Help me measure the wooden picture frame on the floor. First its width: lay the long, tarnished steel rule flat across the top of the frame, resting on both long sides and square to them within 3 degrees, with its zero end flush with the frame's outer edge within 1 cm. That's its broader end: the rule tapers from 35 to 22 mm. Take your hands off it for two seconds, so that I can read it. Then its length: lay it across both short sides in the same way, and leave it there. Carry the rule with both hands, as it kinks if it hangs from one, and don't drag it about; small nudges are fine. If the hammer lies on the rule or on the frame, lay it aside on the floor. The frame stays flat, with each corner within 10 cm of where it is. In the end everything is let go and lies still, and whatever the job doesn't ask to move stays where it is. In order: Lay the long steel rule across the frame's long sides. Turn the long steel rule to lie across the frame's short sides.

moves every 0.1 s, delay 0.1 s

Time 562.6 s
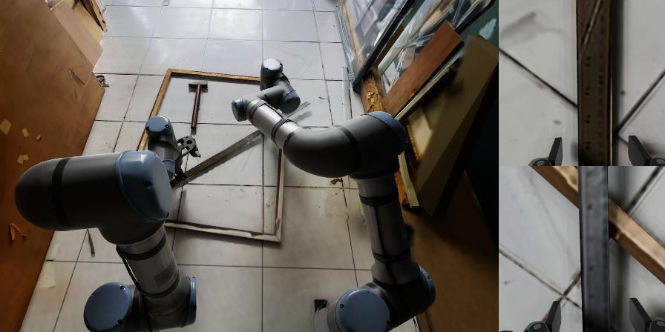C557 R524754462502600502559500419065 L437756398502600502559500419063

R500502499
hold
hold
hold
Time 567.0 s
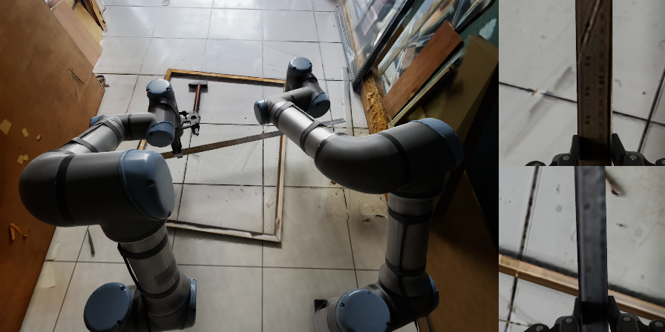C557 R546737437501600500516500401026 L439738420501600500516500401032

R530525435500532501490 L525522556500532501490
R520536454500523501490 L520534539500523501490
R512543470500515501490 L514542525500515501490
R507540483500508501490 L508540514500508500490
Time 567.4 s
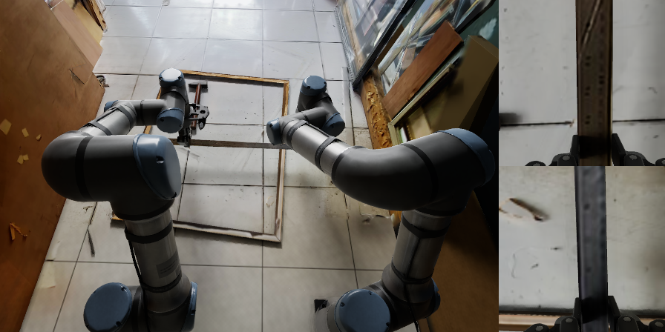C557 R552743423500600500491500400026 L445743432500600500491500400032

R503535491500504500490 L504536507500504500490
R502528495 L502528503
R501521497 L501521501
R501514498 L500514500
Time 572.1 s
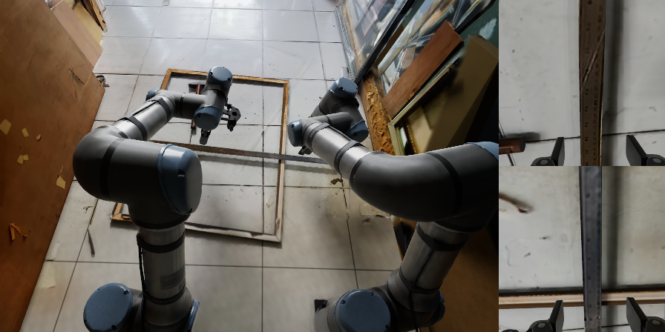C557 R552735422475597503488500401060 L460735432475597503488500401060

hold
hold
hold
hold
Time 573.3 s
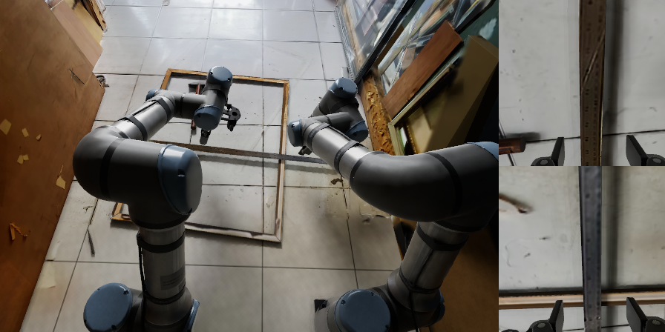C557 R552735421475597503488500401060 L460735432475597503488500401060

hold
hold
hold
hold
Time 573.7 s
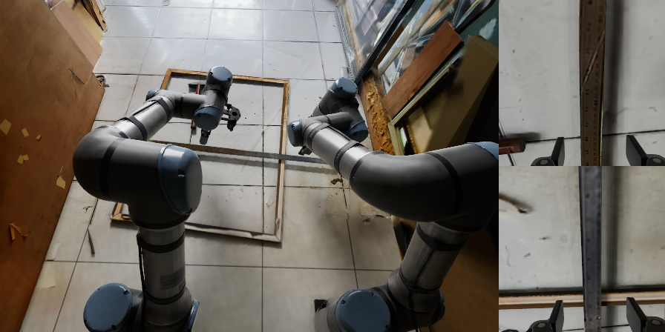C557 R552735421475597503488500401060 L460735432475597503488500401060

hold
hold
R500507500 L500507500
R500514500 L500514500
R500528499 L500529500
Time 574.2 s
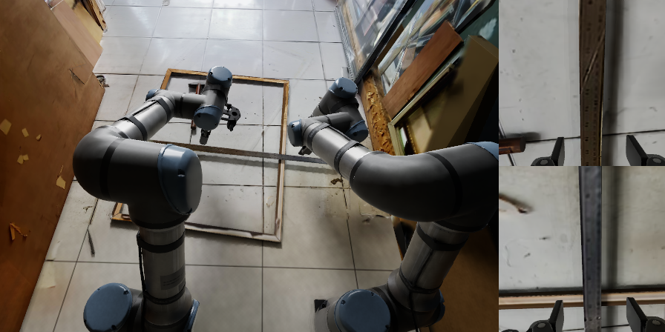C557 R552735422475597503488500401060 L460735433475597503488500401060

R500541498 L501541500
R500546498 L501546500
R500547498 L501547500
R500540498 L501540499
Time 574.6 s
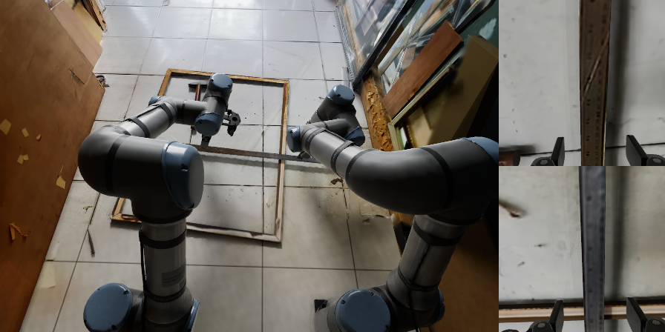C557 R552744422475597503488500401060 L460745433475597503488500401060

R500533499 L501533499
R501524499 L500524499
R501517499 L500517499
R501511499 L500511499
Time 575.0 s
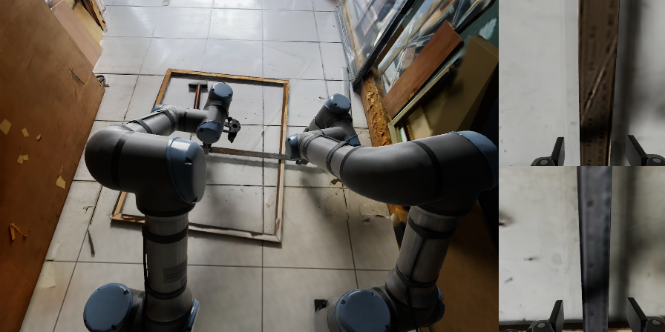C557 R552752422475597503488500401060 L460752433475597503488500401060

R501507499 L500507499
R500504499 L501504500
R500503499 L501502500
R500502499
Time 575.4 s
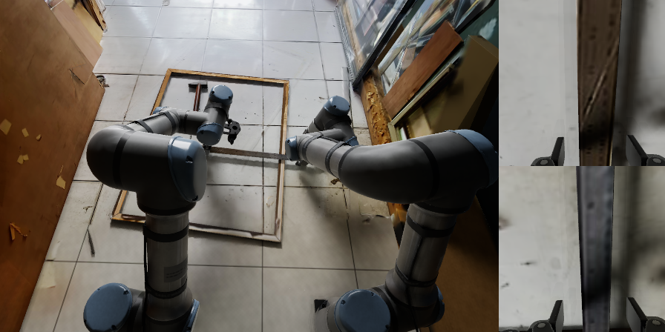C557 R552753422475597503488500401060 L460753433475597503488500401060

hold
hold
hold
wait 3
R500499500500500501460 L500500500500500500460
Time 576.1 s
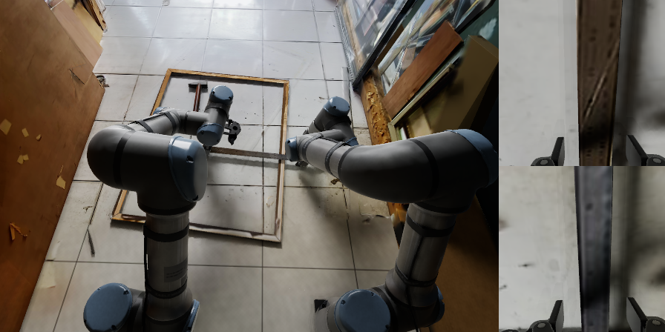C557 R552754421475597503488500401060 L460754432475597503488500401060

R500499500500500501460 L499500500500500500460
R500499500500500501460 L499500500500500500460
hold
R501500500500500500460 L499500500500500500460
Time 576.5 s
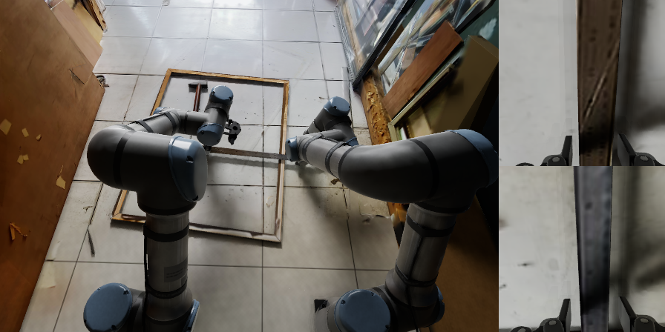C557 R552754421474597503488500401033 L460754432475597503488500401031

R501500500500500500468 L500500500500500500469
R501500500500500500475 L500500500500500500468
R501500500500500500475 L500500500500500500468
R500500500500500499475
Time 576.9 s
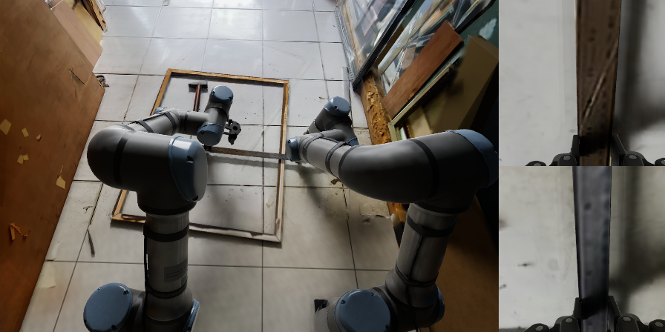C557 R552753421474596503488500401026 L460754432475597503488500401031

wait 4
R500498500 L499497500
R500495500 L499495500
R500495500 L499495500
R500496501 L499495500
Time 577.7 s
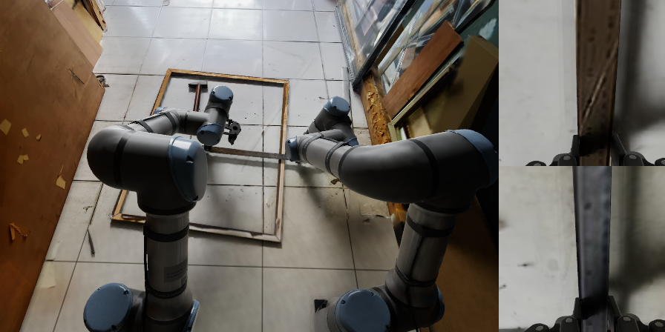C557 R552753421474597503488500401026 L460753432475597503488500401031

R500497501 L499496501
R500498501 L499497501
L499498501
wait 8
R500491501 L499491501
R500484501 L499484501
R500469501 L499469501
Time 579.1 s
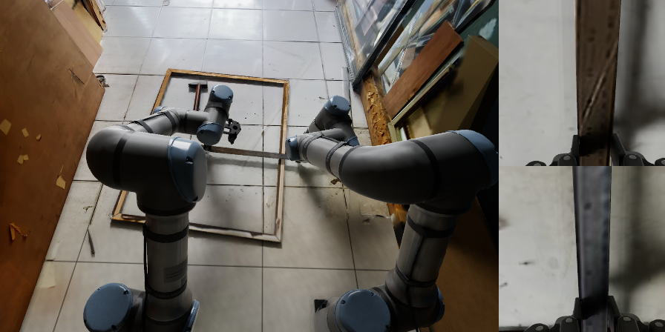C557 R552752421475597503488500401026 L460752432475597503488500401031

R500457500 L500457501
R499456488500508500490 L503455513500508500490
R498458476500515500490 L506457526500515500490
R495469462500525500490 L513468539500525500490
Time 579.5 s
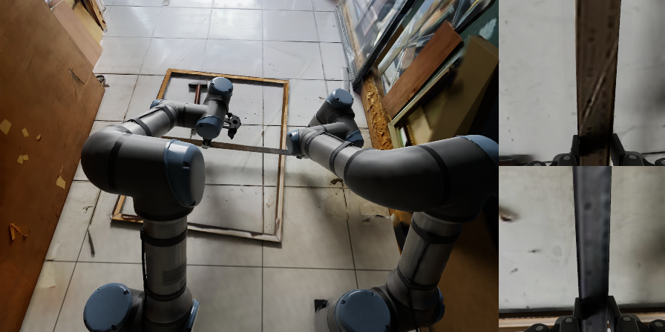C557 R552742420475597504485500401026 L460743434475597504485500401031

R492481452500531500490 L519480549500531501490
R487490447500536500490 L526489554500536500490
R483495444500538500490 L531495556500538500490
R478498445500539500490 L537498556500539500490
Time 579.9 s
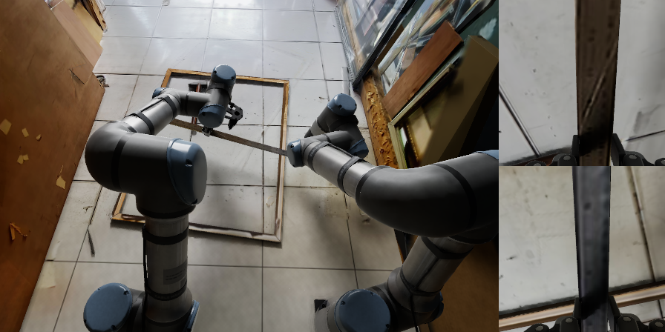C557 R550738408477597510459500409026 L465738446477597510460500409031

R474499447500540501490 L542500554500540500490
R469500450501540501490 L547500551500540500490
R465500453501540501490 L551501548500540500490
R461500457501540500490 L556501544500540500490
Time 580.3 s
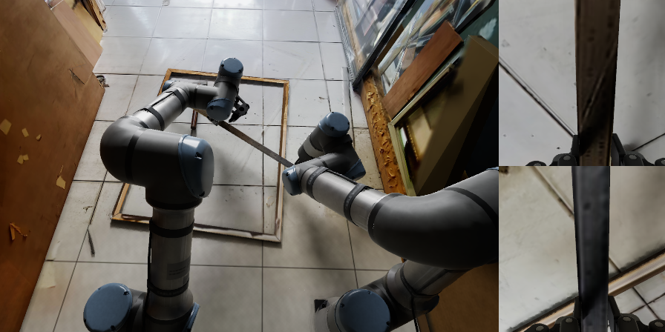C557 R543738396481597517432500427026 L475737458481597517432500427031

R458500460501540500490 L559501541500540500490
R454499465500540500490 L563501536500540500490
R452499469500540500490 L565501531500540500490
R449499474500540501490 L568501526500540500490
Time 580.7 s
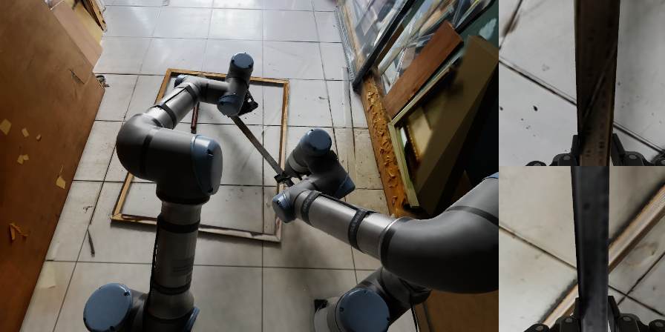C557 R533738387488597522411500454026 L489737468488597523412500453031

R447500478501540501490 L570501521500541500490
R446500484501540500490 L572502515500541500490
R445500488501540500490 L572502510500540500490
R450511494501535500490 L565514505500536500490
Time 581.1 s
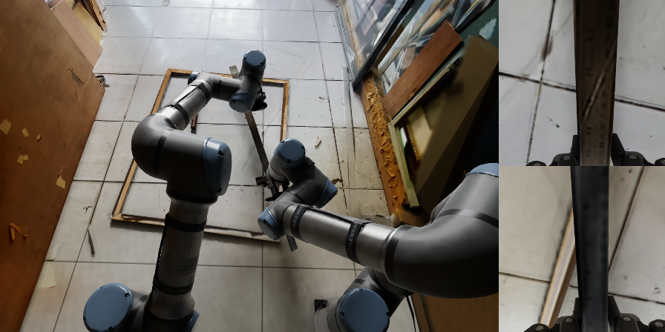C557 R521738382496597525401500485026 L505737473496597526401500485031

R455523497501531500490 L557525501499531500490
R468534499500522500490 L541536499499522500490
R479541500500514500490 L527543498499514500490
R488538500500508500490 L516540499500508500490
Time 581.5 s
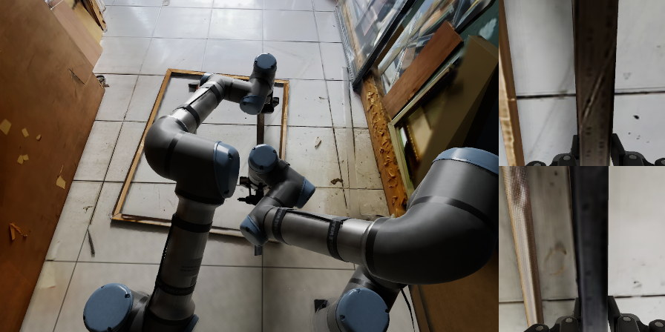C557 R511744381503597525400500509026 L518743473502597525400500509031

R493534500500504500490 L509535499500504500490
R497526499 L505527499
R498519499 L503520499
R499512499 L502513499
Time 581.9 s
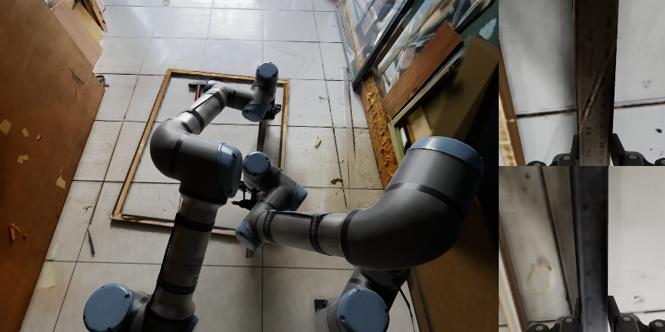C557 R510751382503597525401500513026 L519751473503597525401500512031

R499507499 L502508499
R499504499 L502505499
R499502499 L502503499
R499501499 L502502499
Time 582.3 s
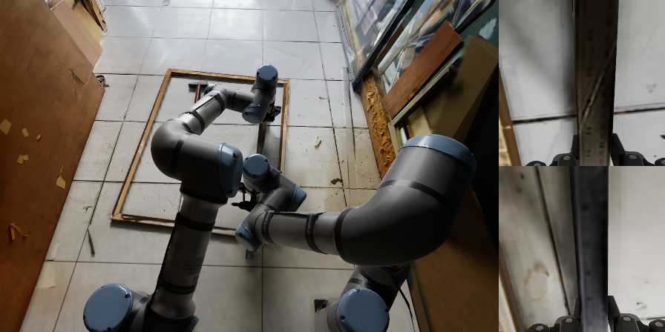C557 R510753382503597525401500513026 L519753473503597525401500512031

L502501499
hold
hold
hold
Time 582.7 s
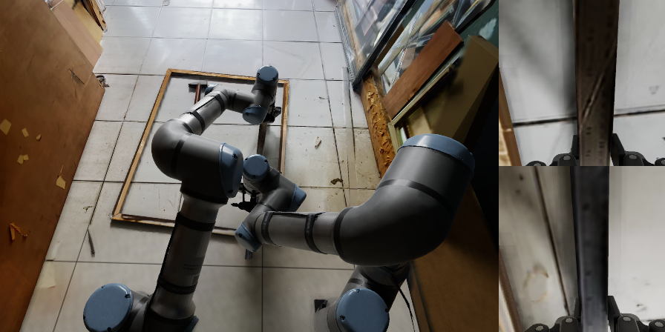C557 R509753381504597525401500513026 L520753473503597525401500513031

hold
hold
R500500500500500501535 L500499500500500500528
R500500500500500501535 L499499500500500500528
R500500500500500501535 L499499500500500500528
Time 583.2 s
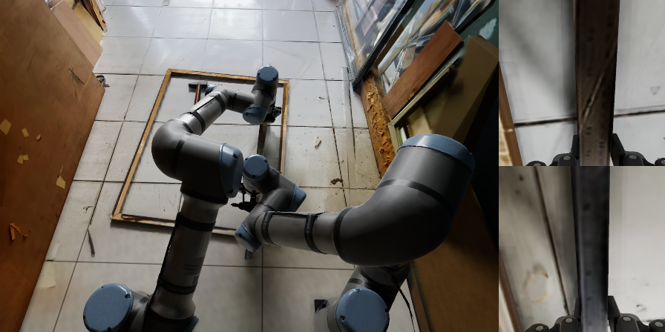C557 R509753381503597525401500513026 L520753473503597525401500513031

R500500500500500500535 L499499500500500500528
R501500500500500500527 L499499500500500500523
R501500500500500500512 L499499501500500500507
hold
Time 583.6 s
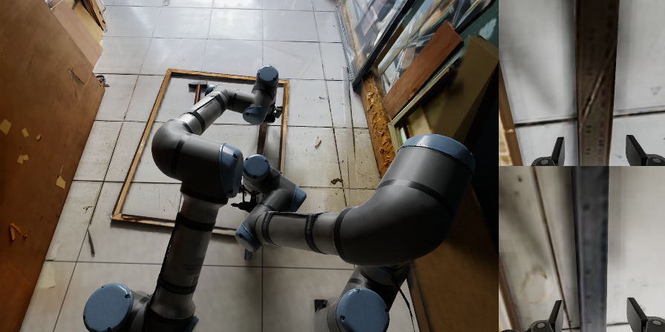C557 R509753381503597525401500513061 L520753473503597525401500513059

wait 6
R500493500 L500494499
R500487500 L500488499
R501473500 L499474498
R502461501 L499462498
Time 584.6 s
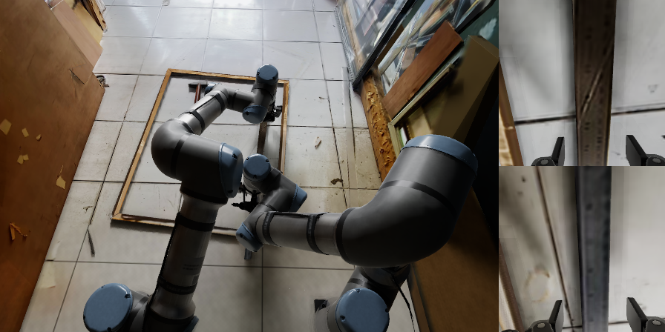C557 R510751381503597525401500513061 L520751473503597525401500513059

R515449499500500500508 L489450489500500500508
R528442496500500500508 L479442481500500500508
R542441494500500500516 L468442471500500500517
R551443492500500500516 L461445464500500500517
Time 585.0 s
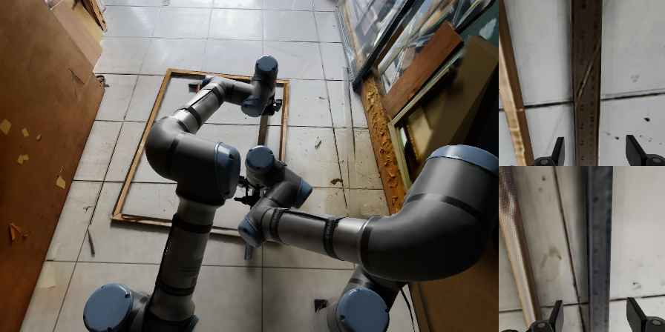C557 R514739381503597525401500512067 L517739470503597525401500513066

R552449492500500500515 L460451463500500500516
R552455491500500500514 L461456464500500500515
R545463492500500500511 L466463469500500500511
R539469493500500500510 L471469473500500500509
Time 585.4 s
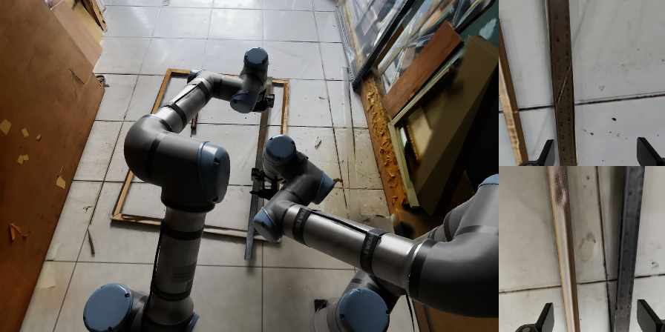C557 R526727379503597525401499512082 L507727462503597525401500513081

R530477495500500499506 L478477479500500500506
R523483496500500499505 L484483484500500500505
R515489497 L489490489
R509493499 L494495493
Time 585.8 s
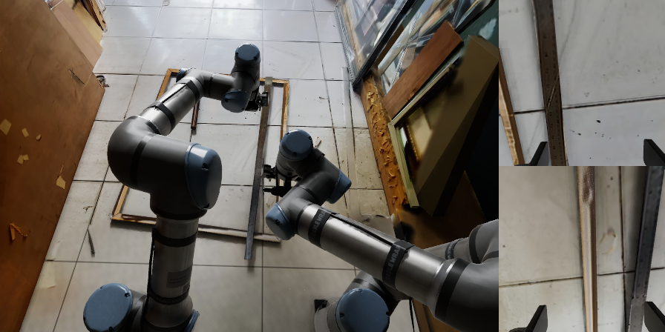C557 R533721377503597525401500512087 L502721457503597525401500513087

R505496500 L496498496
R502498500 L498499497
L499500498
hold
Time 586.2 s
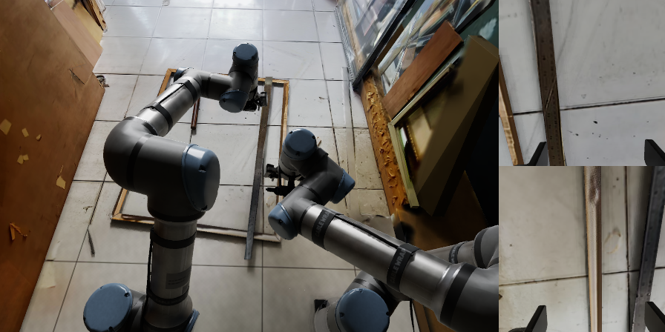C557 R534721377503597525401500512088 L501720457503597525401500513087

hold
hold
hold
hold
